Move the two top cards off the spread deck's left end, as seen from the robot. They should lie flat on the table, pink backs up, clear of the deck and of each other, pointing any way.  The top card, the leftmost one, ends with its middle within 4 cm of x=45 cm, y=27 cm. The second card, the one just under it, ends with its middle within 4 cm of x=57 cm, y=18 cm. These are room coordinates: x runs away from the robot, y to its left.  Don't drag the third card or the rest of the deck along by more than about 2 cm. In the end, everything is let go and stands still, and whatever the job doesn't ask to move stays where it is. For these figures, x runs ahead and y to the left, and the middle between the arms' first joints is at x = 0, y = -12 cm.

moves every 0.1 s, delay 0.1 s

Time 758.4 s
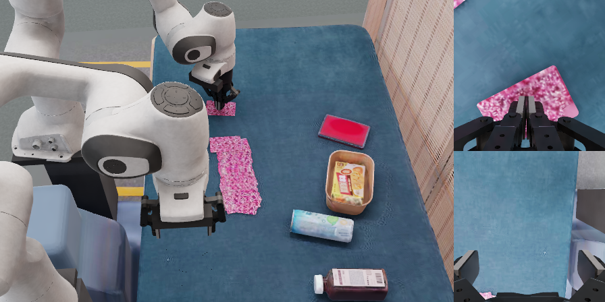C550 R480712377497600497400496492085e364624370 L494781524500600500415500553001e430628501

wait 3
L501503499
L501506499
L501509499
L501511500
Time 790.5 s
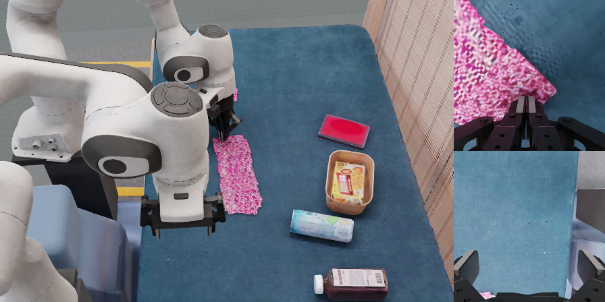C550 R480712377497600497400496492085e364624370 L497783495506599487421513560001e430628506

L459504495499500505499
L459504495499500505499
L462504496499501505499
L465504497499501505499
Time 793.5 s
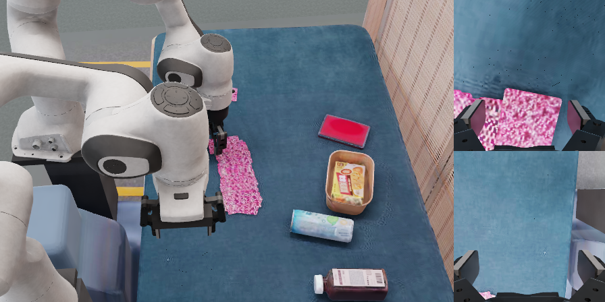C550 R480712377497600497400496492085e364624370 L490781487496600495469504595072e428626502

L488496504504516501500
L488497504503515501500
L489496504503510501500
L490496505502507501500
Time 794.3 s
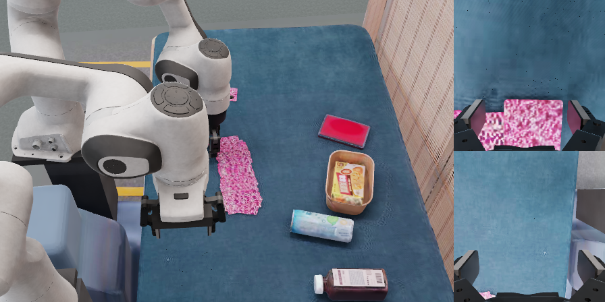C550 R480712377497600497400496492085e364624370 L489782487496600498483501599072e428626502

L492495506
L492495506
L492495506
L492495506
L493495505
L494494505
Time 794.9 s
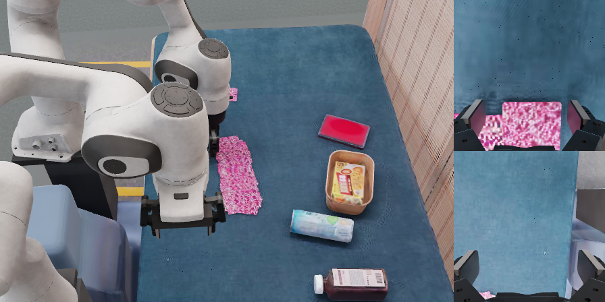C550 R480712377497600497400496492085e364624370 L488782487495600498486501599072e428626502

L496493504
L497494503
L498494503
L498495502
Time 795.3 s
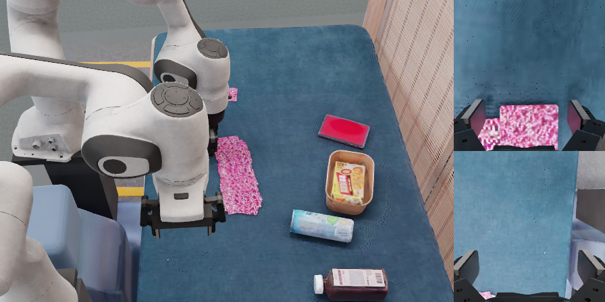C550 R480712377497600497400496492085e364624370 L487782488495600499486501599072e427626501

L498495502
L498495502
L498495502
L498495502
L498495502
L499496502
L499497501
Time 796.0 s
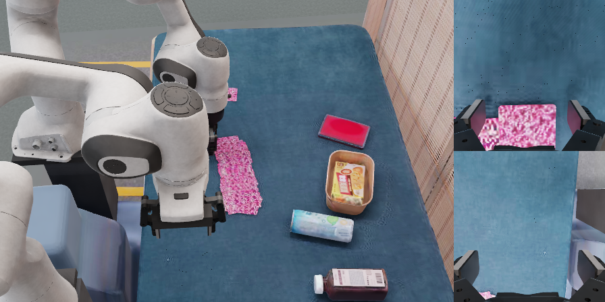C550 R480712377497600497400496492085e364624370 L487781488495600499486500599072e426625501

hold
hold
hold
hold
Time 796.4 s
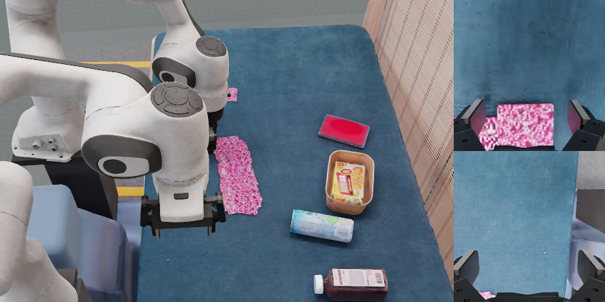C550 R480712377497600497400496492085e364624370 L487780488495600500486500599072e425625501

L500504500
L501507500498500500500
L501508500
L501510499
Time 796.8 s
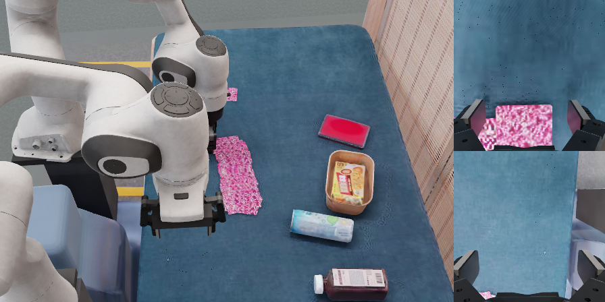C550 R480712377497600497400496492085e364624370 L486780489495600499486500599072e425625501

L502513498
L503514496
L504515496
L504515496
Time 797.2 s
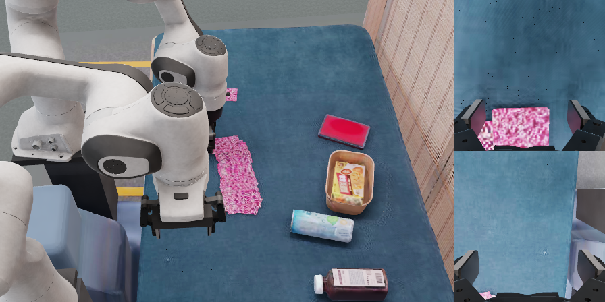C550 R480712377497600497400496492085e364624370 L486781489494600499486500599072e426625501

L504514496
L505513496
L505512496
L505511496
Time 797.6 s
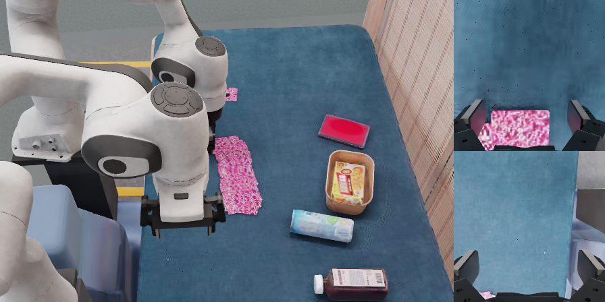C550 R480712377497600497400496492085e364624370 L485782489494600499486500599072e427626502

L505511496
L505511496
L505511496
L505511496
L504510496
L504508497
L505504497
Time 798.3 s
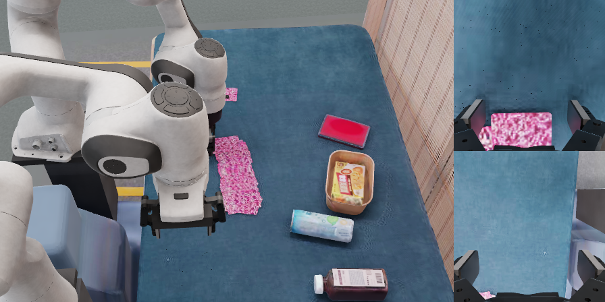C550 R480712377497600497400496492085e364624370 L485784489495600498487502599072e428627502

L506501498
L506499499
L505499499
L505499499
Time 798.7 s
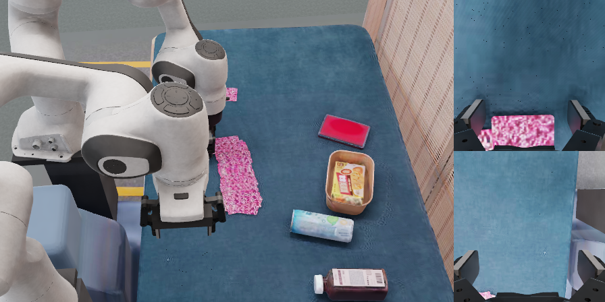C550 R480712377497600497400496492085e364624370 L486785489495600497487502599072e429627503

L504499499
L504499499
L504499499
L504499499
L504499499
L504499499
L503499499
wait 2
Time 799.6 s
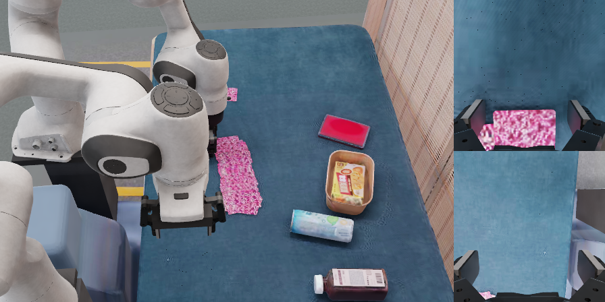C550 R480712377497600497400496492085e364624370 L487784488496600498486502599072e429627503

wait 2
L497501500
L496501500
L496501500
L496500500
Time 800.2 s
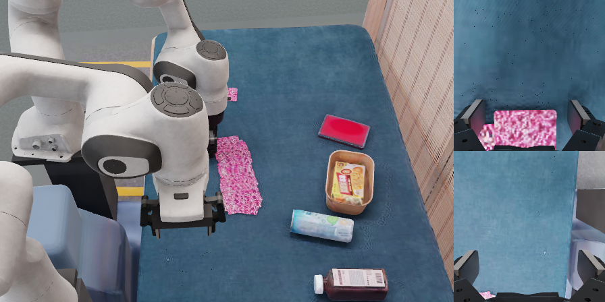C550 R480712377497600497400496492085e364624370 L487785488495600498486502599072e430627503

L497500500500500500477
L497499500500500500477
L497499500500500500478
L497500498500500500493
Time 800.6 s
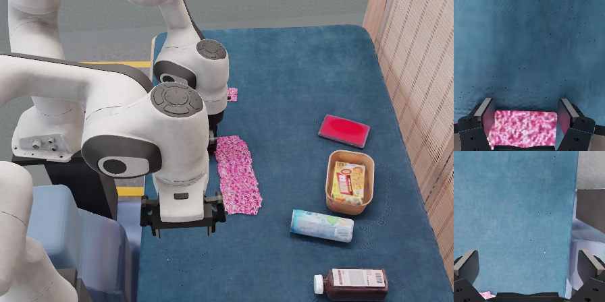C550 R480712377497600497400496492085e364624370 L487784489495600498485501599052e429627503

L495501498
L496501499
L496500499
L496500499
L496500499
L496500499
L496500499
L496500499
L496500499
L496500499
L496500499
L496500499
L496500499
L496500499
L496500499
L497495500
L499489501
L499483502
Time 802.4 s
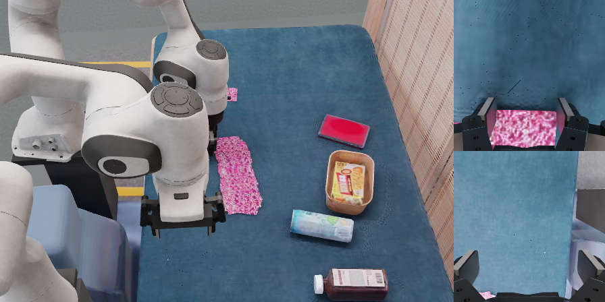C550 R480712377497600497400496492085e364624370 L487784488495600498485501599052e429627502

L500477504
L504473511
L507471517
L507476517
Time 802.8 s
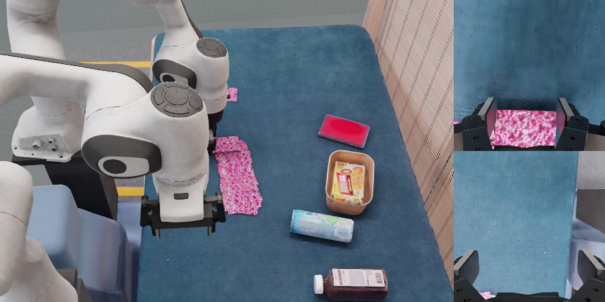C550 R480712377497600497400496492085e364624370 L486781488494600497484502599052e426625502

L505481513
L503486509
L502489506
L502490505
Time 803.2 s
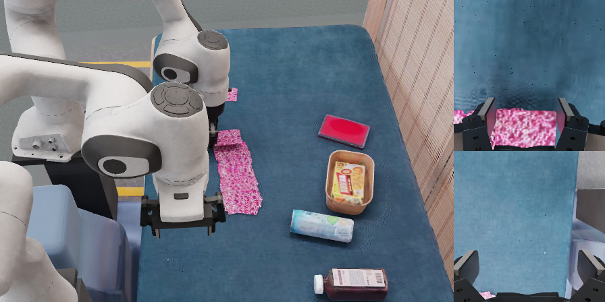C550 R480712377497600497400496492085e364624370 L487779490495600498484501599052e423624501

L503490505
L503489506
L504489506
L504489506
L504489506
L504489506
L504489506
L503490506
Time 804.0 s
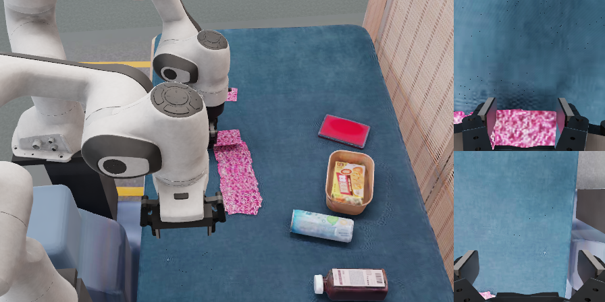C550 R480712377497600497400496492085e364624370 L487778490495600497485502599052e423624501

L503492504
L501496502
hold
hold
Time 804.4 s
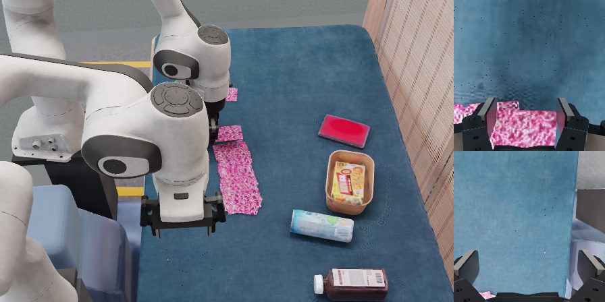C550 R480712377497600497400496492085e364624370 L488776492495600498485501599052e421623501

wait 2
L507501507
L514500514
L525500524
L534500532
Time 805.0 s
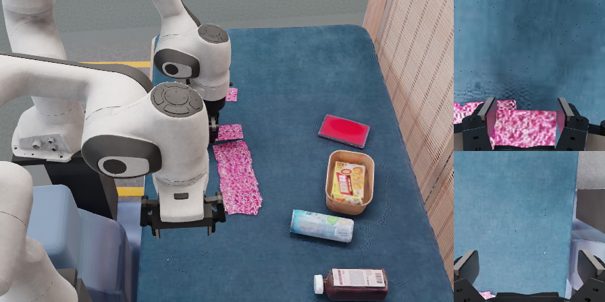C550 R480712377497600497400496492085e364624370 L489775494495600498485501599052e421623502

L533502529
L536506530
L537510530
L536512528
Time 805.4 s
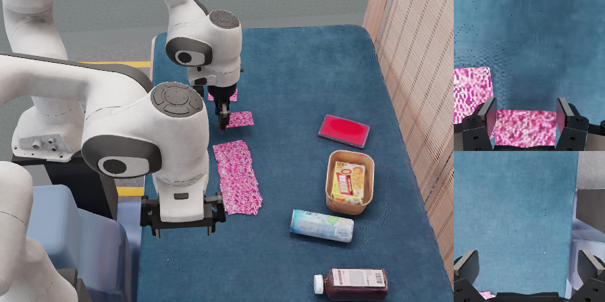C550 R480712377497600497400496492085e364624370 L497772503496600498485501599052e422624504

L538513531
L540513534
L537513532
L536516531
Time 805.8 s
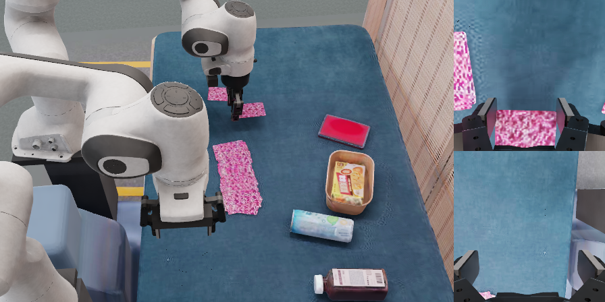C550 R480712377497600497400496492085e364624370 L506772512496600497484502599052e427627508

L532519528
L529521525
L524521520
L519523516
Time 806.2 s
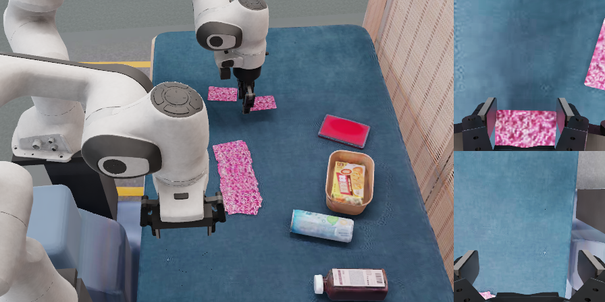C550 R480712377497600497400496492085e364624370 L513773518496600497484502599052e431630512

L514524513
L511524511
L510524510
L510521509
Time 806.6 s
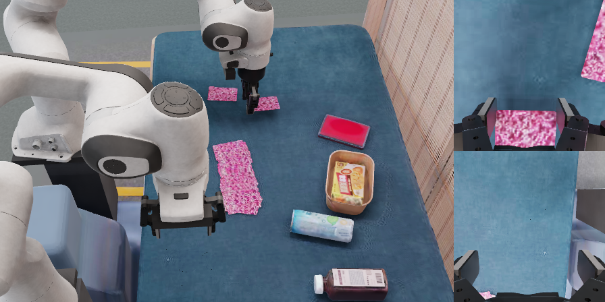C550 R480712377497600497400496492085e364624370 L515777520495600497484503599052e435633514

L510520508
L510520507
L509520506
L509521506
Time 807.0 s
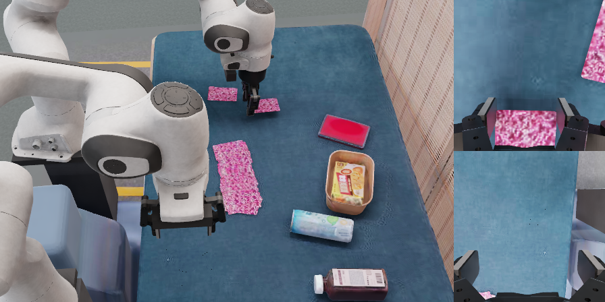C550 R480712377497600497400496492085e364624370 L515779520495600496485503599052e436634515

L509519506
L509517506
L509515506
L509514506
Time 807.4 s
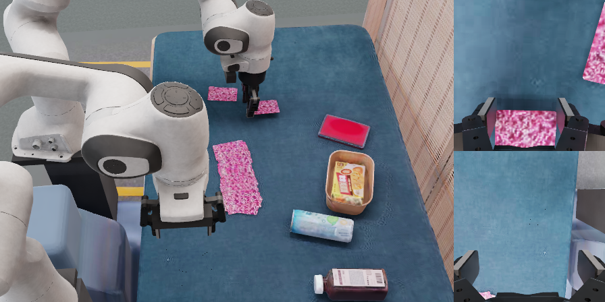C550 R480712377497600497400496492085e364624370 L515780521495600496485503599052e438635516

L508512504
L506509501
L504505499
L503501499
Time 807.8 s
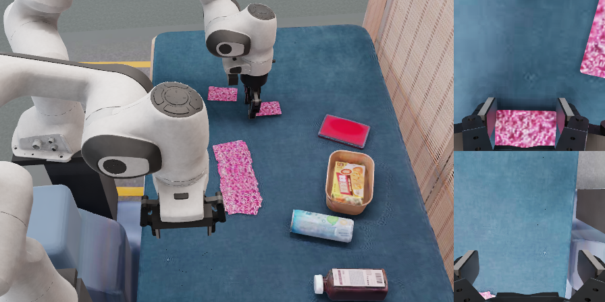C550 R480712377497600497400496492085e364624370 L517784522495600497486502599052e440637517

L501499500
L501498500
hold
hold
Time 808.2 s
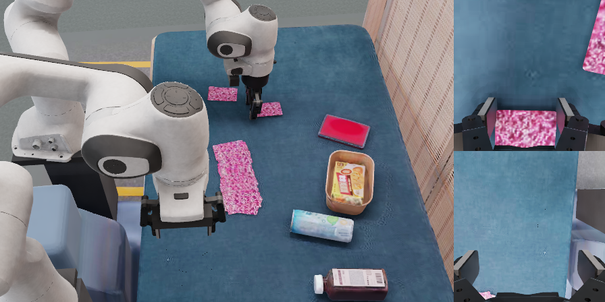C550 R480712377497600497400496492085e364624370 L518784522495600498486502599052e440638517

hold
hold
hold
hold
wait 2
